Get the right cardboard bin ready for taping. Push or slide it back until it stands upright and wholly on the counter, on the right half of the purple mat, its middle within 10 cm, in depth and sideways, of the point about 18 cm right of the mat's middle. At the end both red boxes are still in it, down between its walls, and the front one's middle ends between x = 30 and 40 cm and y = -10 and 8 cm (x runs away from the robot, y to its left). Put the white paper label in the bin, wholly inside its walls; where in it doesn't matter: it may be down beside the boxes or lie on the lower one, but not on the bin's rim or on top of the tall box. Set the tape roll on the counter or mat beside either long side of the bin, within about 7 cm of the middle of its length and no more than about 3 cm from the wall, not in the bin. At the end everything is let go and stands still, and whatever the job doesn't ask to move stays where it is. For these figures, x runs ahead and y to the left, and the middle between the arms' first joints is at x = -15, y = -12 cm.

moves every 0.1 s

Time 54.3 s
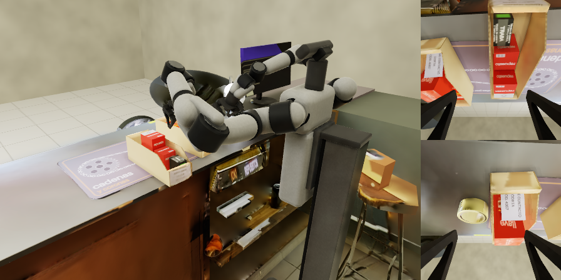C525 R511616561462586533432499426089e609552585 L471605515475593528426501433090e499574425

done
